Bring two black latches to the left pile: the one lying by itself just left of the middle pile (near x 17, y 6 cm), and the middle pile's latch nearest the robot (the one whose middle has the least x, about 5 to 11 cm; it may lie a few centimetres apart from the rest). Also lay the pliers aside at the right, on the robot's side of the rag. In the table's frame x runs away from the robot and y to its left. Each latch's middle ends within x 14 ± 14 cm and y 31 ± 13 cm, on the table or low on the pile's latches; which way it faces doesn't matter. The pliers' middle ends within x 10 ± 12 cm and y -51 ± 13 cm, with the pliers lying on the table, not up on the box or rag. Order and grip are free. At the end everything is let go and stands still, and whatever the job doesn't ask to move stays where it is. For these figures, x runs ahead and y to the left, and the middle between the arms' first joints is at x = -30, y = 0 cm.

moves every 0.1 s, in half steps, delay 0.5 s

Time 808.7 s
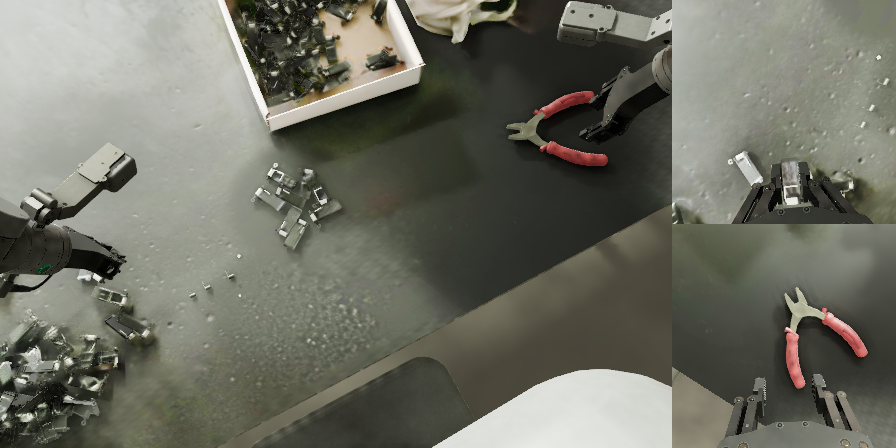C571 R587693350477597510539499592044e641597281 L426708308514596522584501445016e410606224

L466518492
L467526495
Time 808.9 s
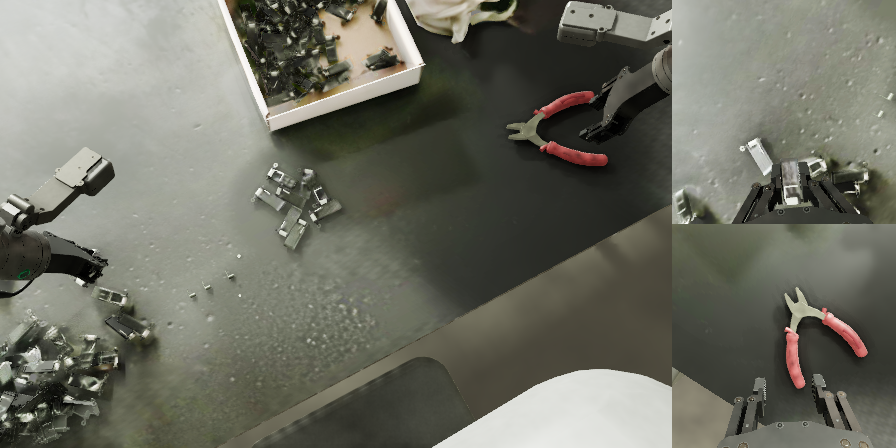C571 R587693350477597510539499592044e641597281 L420710307513596523586500448016e410606223

L464528491
L482516496
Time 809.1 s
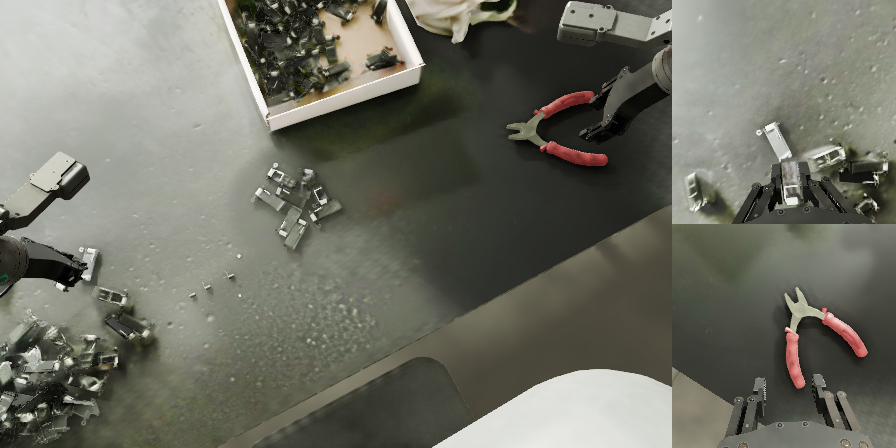C571 R587693350477597510539499592044e641597281 L414711306512596523587501451016e410607222

L492516498
L498520499
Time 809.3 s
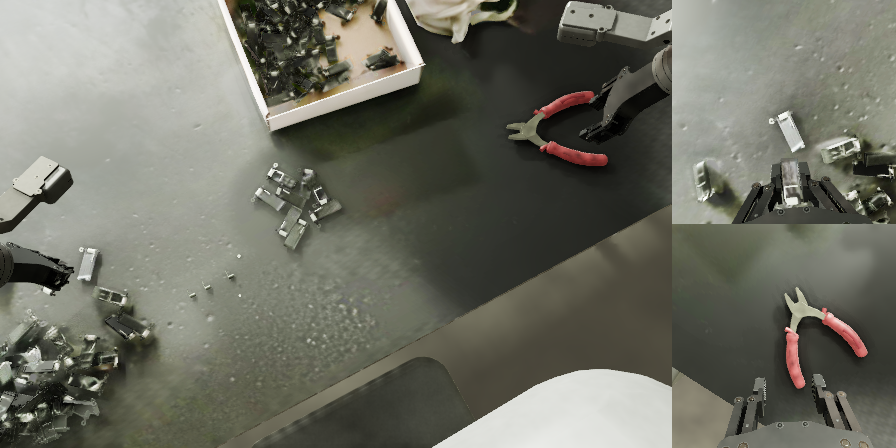C571 R587693350477597510539499592044e641597281 L409712305512596524588501453016e410608222

L497522496e504522502
L496518498e504520500
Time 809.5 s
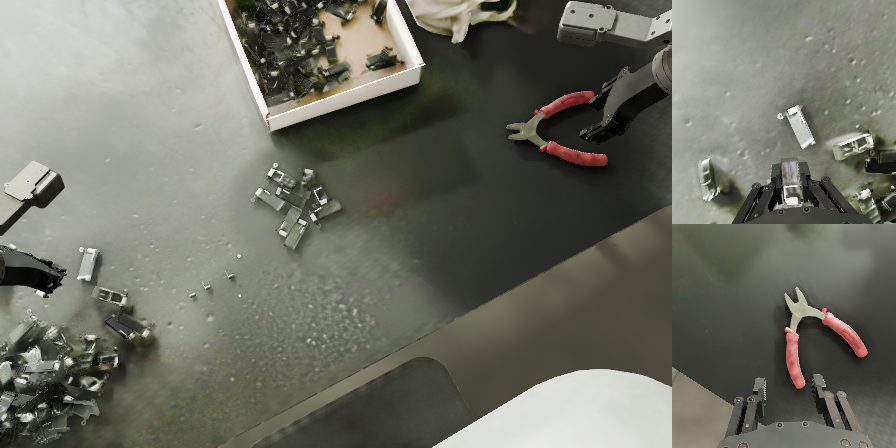C571 R587693350477597510539499592044e641597281 L405715305512596524588501453016e410609222

L500516500
L499514502
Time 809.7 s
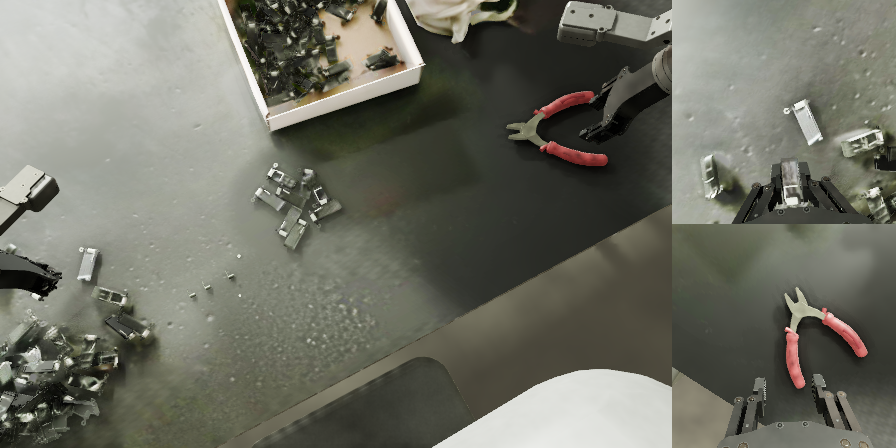C571 R587693350477597510539499592044e641597281 L404717304512596524588501453016e410610223

L497514501
L497512501
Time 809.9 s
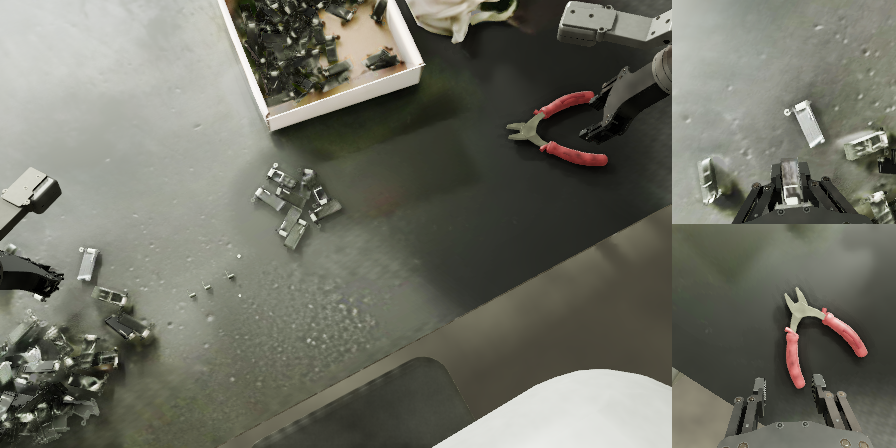C571 R587693350477597510539499592044e641597281 L403719304512597523588501453016e411611223

L500506500
hold
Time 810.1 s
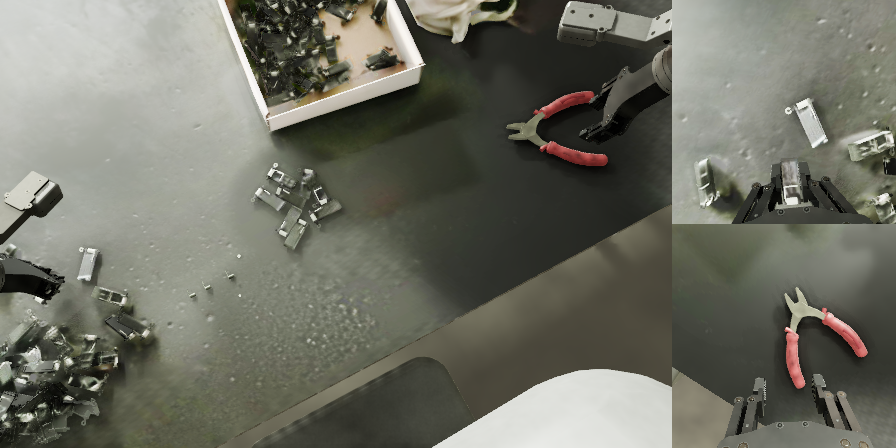C571 R587693350477597510539499592044e641597281 L403721304512597523588501453016e411613223

hold
hold
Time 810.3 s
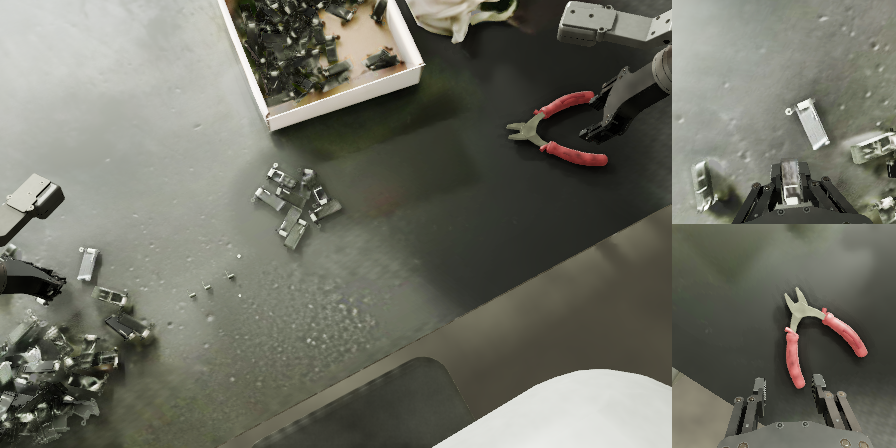C571 R587693350477597510539499592044e641597281 L403722304512597523588501453016e412614224

L501500503500500500515
L501500503500500500515
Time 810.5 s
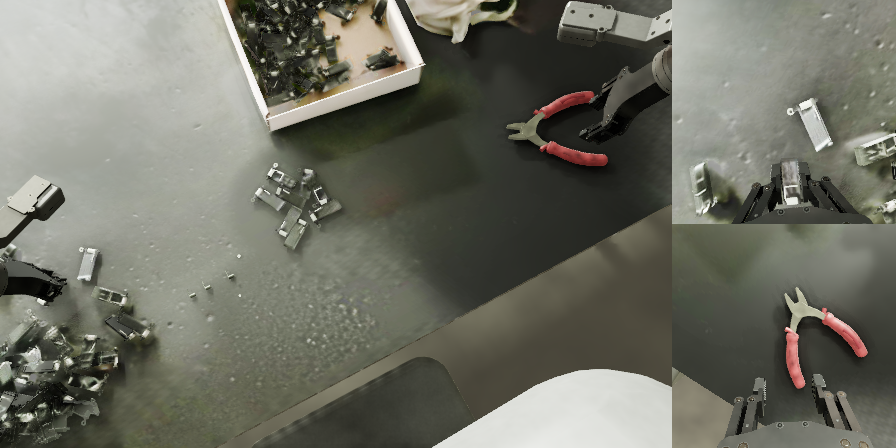C571 R587693350477597510539499592044e641597281 L403723304512597523588501453016e412615224

L500500500500498500512
hold
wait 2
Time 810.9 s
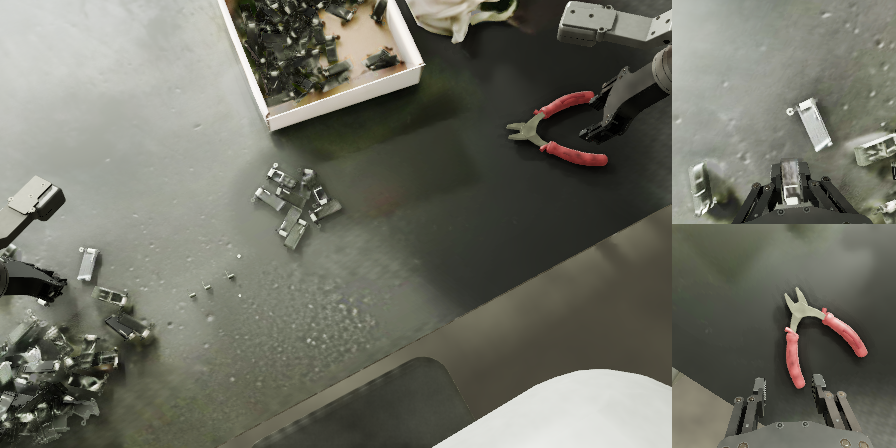C571 R587693350477597510539499592044e641597281 L403723304512597523588501453017e412615224

hold
L500470500
